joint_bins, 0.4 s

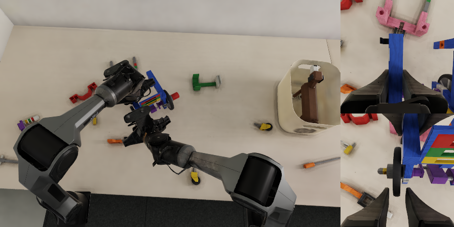R joints 65 113 -69 -56 23 80, 265 111 90, 54 37 -76, 55 -83 -1, 22. L joints -33 105 -77 14 60 -69, 349 149 127, 21 14 -97, 54 -84 0, 18. Camera -3 0 878, 37 2 -93, 6 -100 0

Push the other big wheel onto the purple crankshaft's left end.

130 104 155 122 128 136 62 128 128 128 128 128 128 0
